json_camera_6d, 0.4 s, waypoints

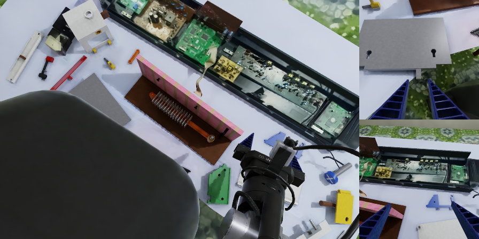R 234 63 770, 34 -61 72, 91 41 -8, 103. L -331 51 963, 59 -32 74, 63 76 -17, 35. Camera 989, 0 -18 -98
{"right": {"position": [0.234, 0.063, 0.770], "rotation": [0.243, -0.678, -0.694, 0.908, 0.411, -0.084], "gripper": 0.103}, "left": {"position": [-0.331, 0.051, 0.963], "rotation": [0.513, -0.565, -0.646, 0.625, 0.762, -0.170], "gripper": 0.035}}

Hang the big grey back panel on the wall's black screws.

{"right": {"position": [0.234, 0.063, 0.770], "rotation": [0.243, -0.678, -0.694, 0.908, 0.411, -0.084], "gripper": 0.103}, "left": {"position": [-0.314, 0.044, 0.988], "rotation": [0.516, -0.569, -0.640, 0.626, 0.761, -0.172], "gripper": 0.034}}
